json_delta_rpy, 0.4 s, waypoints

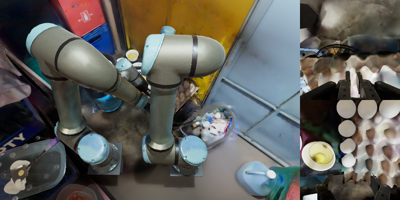R 509 -38 324, -24 24 -94, -71 -71 0, 70. L 368 -36 296, -11 -49 -86, 71 57 -42, 14. Camera -165 -46 1232, 48 3 -88, 2 -100 -2

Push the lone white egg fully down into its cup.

{"right": {"position": {"x": -0.2, "y": -0.1, "z": 0.0}, "rotation": {"roll": -0.1, "pitch": 0.0, "yaw": 0.0}}, "left": {"position": {"x": 0.0, "y": 13.0, "z": 38.7}, "rotation": {"roll": 0.0, "pitch": -0.6, "yaw": 0.0}, "grip": 0.53}}
